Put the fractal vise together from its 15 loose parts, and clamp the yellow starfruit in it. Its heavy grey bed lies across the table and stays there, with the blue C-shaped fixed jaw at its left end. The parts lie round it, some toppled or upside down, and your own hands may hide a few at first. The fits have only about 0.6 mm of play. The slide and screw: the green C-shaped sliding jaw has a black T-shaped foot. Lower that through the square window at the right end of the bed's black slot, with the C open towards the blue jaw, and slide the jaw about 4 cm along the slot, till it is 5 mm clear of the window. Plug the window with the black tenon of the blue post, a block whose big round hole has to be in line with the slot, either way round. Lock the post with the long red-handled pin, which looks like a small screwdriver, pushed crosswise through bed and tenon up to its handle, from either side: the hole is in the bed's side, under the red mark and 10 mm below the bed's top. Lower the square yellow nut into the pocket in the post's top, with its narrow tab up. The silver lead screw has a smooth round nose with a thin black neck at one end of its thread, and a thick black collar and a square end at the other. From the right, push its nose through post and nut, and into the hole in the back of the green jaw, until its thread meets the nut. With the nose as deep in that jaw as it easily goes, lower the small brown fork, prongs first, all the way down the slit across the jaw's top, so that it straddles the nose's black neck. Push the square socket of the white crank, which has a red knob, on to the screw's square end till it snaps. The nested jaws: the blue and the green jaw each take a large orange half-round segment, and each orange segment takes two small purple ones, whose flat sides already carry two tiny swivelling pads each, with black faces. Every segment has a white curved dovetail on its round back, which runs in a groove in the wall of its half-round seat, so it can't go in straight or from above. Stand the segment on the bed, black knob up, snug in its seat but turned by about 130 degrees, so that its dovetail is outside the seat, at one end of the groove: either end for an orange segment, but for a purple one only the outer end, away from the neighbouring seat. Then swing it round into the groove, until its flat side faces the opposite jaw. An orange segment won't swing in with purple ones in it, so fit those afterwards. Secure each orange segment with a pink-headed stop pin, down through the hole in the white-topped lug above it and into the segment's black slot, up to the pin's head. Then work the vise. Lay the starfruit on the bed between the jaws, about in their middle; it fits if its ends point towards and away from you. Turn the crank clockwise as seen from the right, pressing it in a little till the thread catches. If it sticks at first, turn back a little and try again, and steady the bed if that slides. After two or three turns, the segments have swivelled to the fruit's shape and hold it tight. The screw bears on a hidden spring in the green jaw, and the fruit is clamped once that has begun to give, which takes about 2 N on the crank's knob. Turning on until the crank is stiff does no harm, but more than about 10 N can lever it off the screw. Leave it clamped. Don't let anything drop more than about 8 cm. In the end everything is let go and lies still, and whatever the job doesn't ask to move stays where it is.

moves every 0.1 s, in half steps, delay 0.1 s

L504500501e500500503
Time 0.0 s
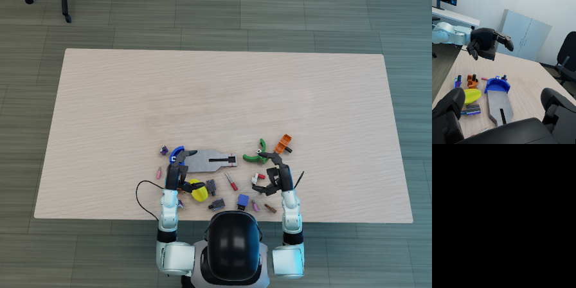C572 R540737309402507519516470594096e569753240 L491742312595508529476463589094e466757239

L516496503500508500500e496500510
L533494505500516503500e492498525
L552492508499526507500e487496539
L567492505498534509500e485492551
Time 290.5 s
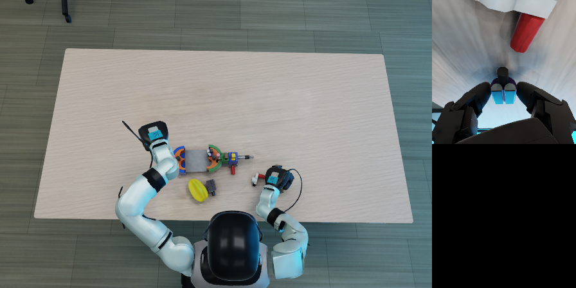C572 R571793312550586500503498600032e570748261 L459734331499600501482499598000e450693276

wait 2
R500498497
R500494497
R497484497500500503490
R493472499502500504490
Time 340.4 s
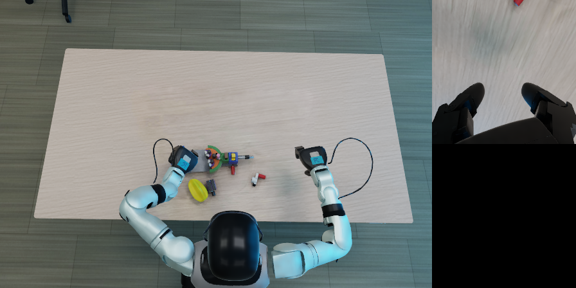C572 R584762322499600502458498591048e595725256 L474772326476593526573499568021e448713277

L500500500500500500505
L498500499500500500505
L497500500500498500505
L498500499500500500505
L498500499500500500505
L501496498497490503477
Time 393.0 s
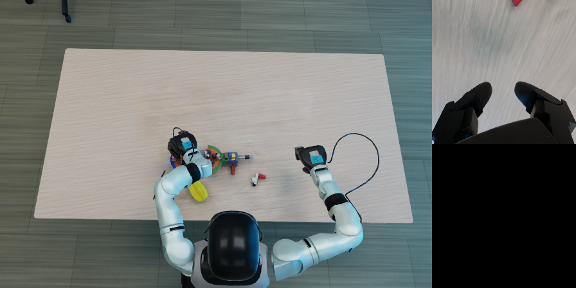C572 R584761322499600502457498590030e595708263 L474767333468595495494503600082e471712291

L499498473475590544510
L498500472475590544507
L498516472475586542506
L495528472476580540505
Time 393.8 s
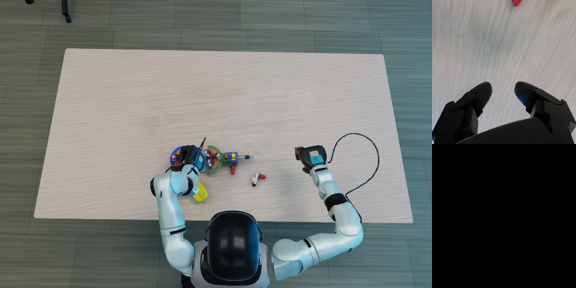C572 R584761322499600502457498590030e595708263 L474774325437575519565537567088e472705291

L498544506502508504500
L505536510
L503526508
L505518507e484528494
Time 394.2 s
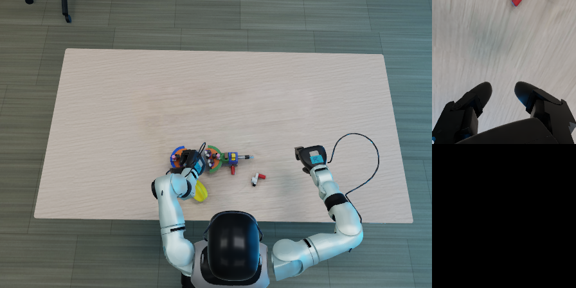C572 R584761322499600502457498590030e595708263 L473783324436573522567541562089e471713291

L502508507e481518494
L502500507
L506496505
hold
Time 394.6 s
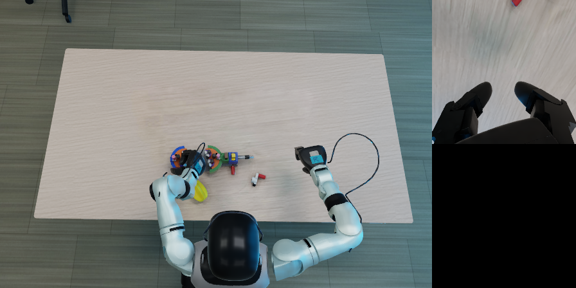C572 R584761322499600502457498590030e595708263 L474784325436573523568540562089e469716290

hold
L499500502
L495500503
L490500502
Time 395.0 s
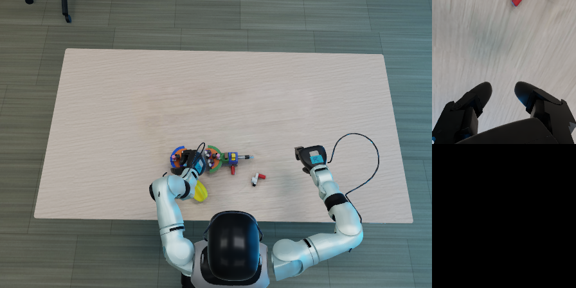C572 R584761322499600502457498590030e595708263 L473784325436573522567540562089e469716290

L490500499
L487502500e474508491
L486502498e471510488
L490500502
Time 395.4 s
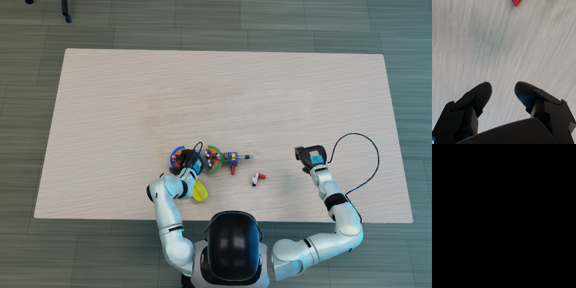C572 R584761322499600502457498590030e595708263 L472784325437574523568539562089e467716290

L490500505
L491500508
L490500512
L488500514e485512493
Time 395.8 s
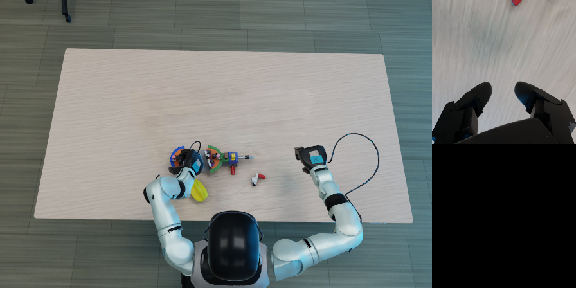C572 R584761322499600502457498590030e595708263 L472784326437574524569539561089e465717289

L488502514e484514491
L488500514
L493498515
L495500512
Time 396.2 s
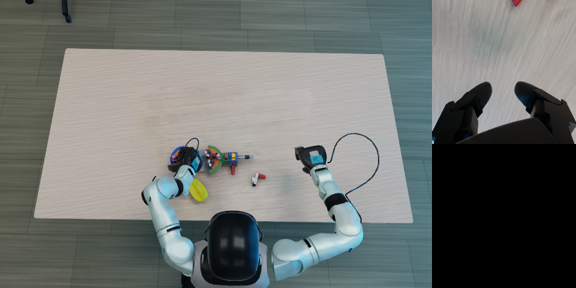C572 R584761322499600502457498590030e595708263 L470784329436574523568540562089e463718288

L501500508
L509500502
L515502497e497510497
L515502497e495510496
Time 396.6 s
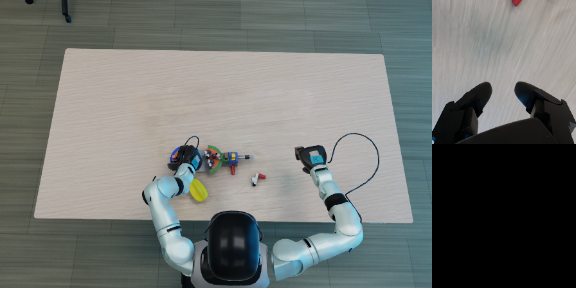C572 R584761322499600502457498590030e595708263 L471784329435573522567540562089e463719288

L514498496
L511496491
L509500487
L506498487
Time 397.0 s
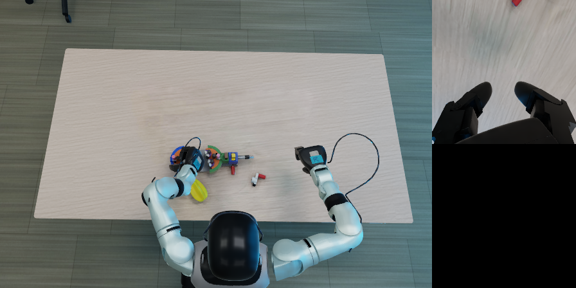C572 R584761322499600502457498590030e595708263 L472784328436573522567540562089e462719287

L505498485
L503500484
L500500487
L499500489
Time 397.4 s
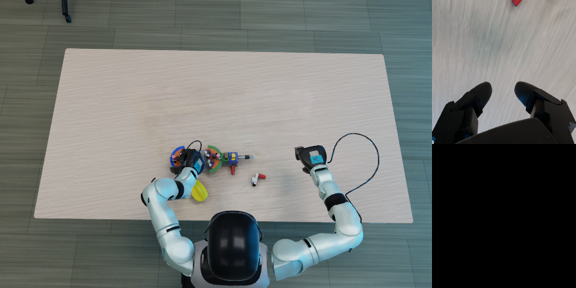C572 R584761322499600502457498590030e595708263 L473784326436574522567540562089e462719287

L495500493
L491500498e485506493
L489500501e484506491
L492500503
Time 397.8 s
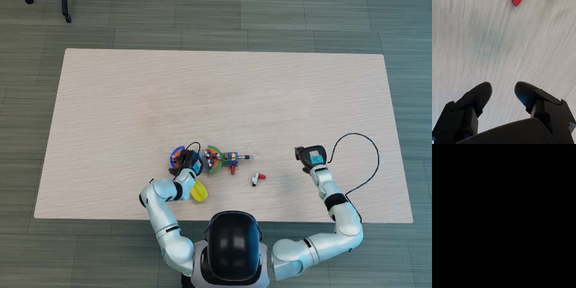C572 R584761322499600502457498590030e595708263 L471784325436573522567540562089e461719286

L492500506
L491500511
L490500512
L488500514
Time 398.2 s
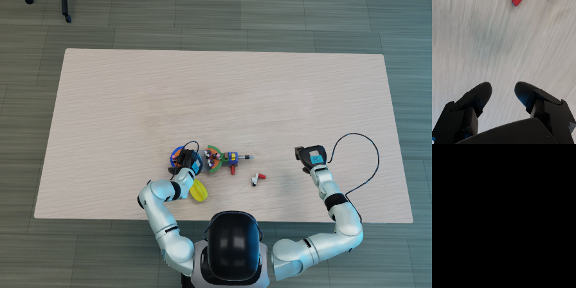C572 R584761322499600502457498590030e595708263 L471784326437574524569540561089e459720286

L488500514
L490502512
L490502512
L491502511
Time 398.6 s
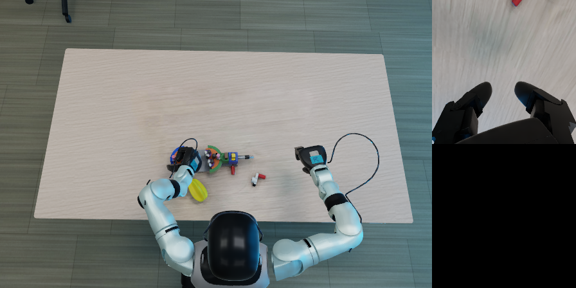C572 R584761322499600502457498590030e595708263 L470784328436573524569539561089e460720286

L489502509
L489502509
L488502508
L488502508
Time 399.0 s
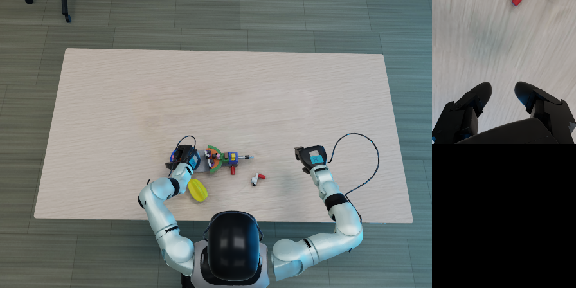C572 R584761322499600502457498590030e595708263 L468784330436573524568540561089e460720286

L489502506
L488502508
L487502509
L487502509
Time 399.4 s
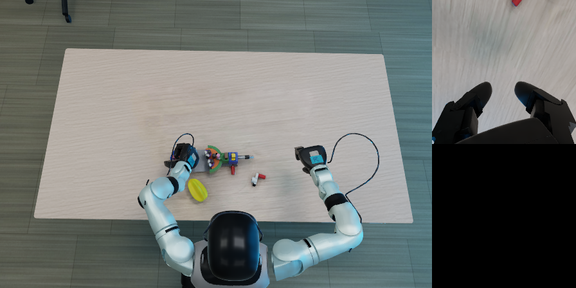C572 R584761322499600502457498590030e595708263 L466784332436573524568540561089e460720286

L487502509
L487502509
L500500500500500500500
L500500500500500500500
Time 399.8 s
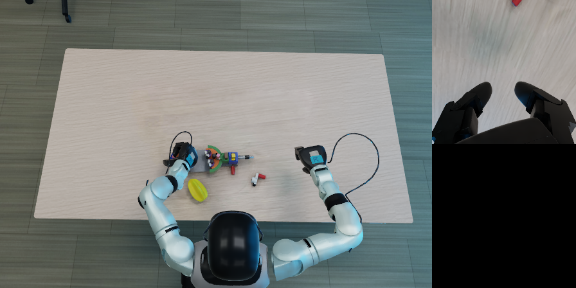C572 R584761322499600502457498590030e595708263 L466785333437574524569540560089e460720286

hold
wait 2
L502500501
L503500503
L507498504
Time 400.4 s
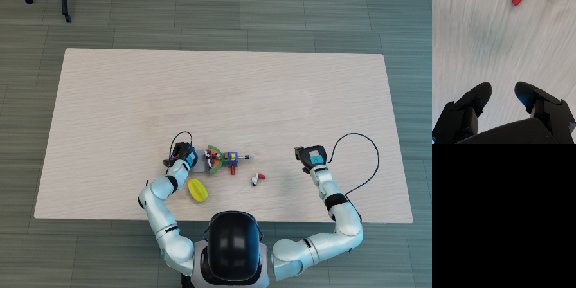C572 R584761322499600502457498590030e595708263 L466785333437574524569540560089e460720286

L512498505
L512496505
L509494505
L505494504
